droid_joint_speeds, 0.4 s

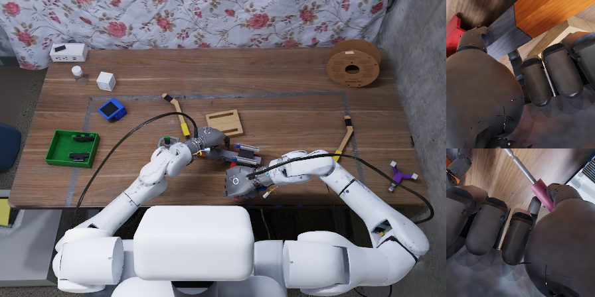R joints -46 -62 -28 -124 -61 56 21, 331 -81 73, 27 -3 -96, -23 -97 -3, 12, tips -49 -153 231, -48 -174 232, -23 -145 131, -4 -146 130, 13 -153 123. L joints 45 31 41 -108 53 8 -27, 493 -36 47, -5 -25 -97, 98 -19 0, 26, tips -59 155 217, -60 191 217, -29 158 121, -10 158 117, 5 162 110. Camera -166 -42 1252, 50 1 -87, 1 -100 0

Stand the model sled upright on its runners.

[0.05, 0.03, -0.02, 0.05, 0.00, 0.03, 0.00, 1.00, 0.000, 0.000, 0.000, 0.000, 0.000, 0.000, 0.000, 0.000, 0.000, 0.000, 0.000, 0.000, 0.000, 0.000, 0.000, 0.01, 0.00, 0.00, 0.00, 0.00, 0.00, 0.01, 1.00, 0.000, 0.000, 0.000, 0.000, 0.000, 0.000, 0.000, 0.000, 0.000, 0.000, 0.000, 0.000, 0.000, 0.000, 0.000]
